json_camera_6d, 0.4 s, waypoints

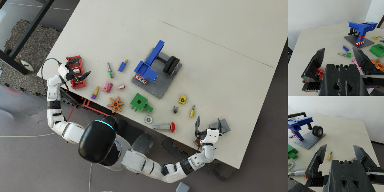R 300 107 1220, 12 -90 42, 99 11 -5, 84. L -298 -152 1308, 80 -56 22, 59 79 -17, 84. Camera 1398, 0 -23 -97
{"right": {"position": [0.300, 0.107, 1.220], "rotation": [0.001, -0.418, -0.908, 0.992, 0.112, -0.051], "gripper": 0.084}, "left": {"position": [-0.298, -0.152, 1.308], "rotation": [0.082, -0.266, -0.960, 0.592, 0.788, -0.168], "gripper": 0.084}}

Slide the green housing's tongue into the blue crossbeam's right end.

{"right": {"position": [0.267, 0.150, 1.161], "rotation": [-0.030, -0.443, -0.896, 0.989, -0.145, 0.039], "gripper": 0.084}, "left": {"position": [-0.326, -0.090, 1.264], "rotation": [0.143, -0.276, -0.950, 0.286, 0.931, -0.227], "gripper": 0.084}}
